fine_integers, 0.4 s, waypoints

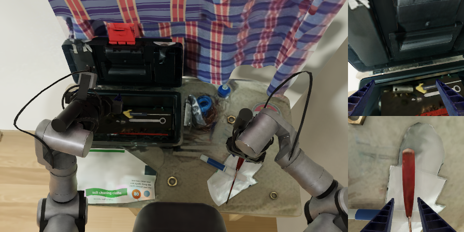R 381 -236 48, 12 -4 -99, -39 -92 -1, 41. L 534 219 204, 80 -13 -59, -17 -99 -2, 103. Camera 67 -15 1090, 40 1 -91, 3 -100 0
38128,-23555,4831,30591,-6172,2000,4060,53389,21882,20354,27346,-2486,13977,10340

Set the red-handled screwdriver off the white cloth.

38307,-24047,3221,30535,-6197,1962,4044,53389,21882,20354,27346,-2486,13977,10340
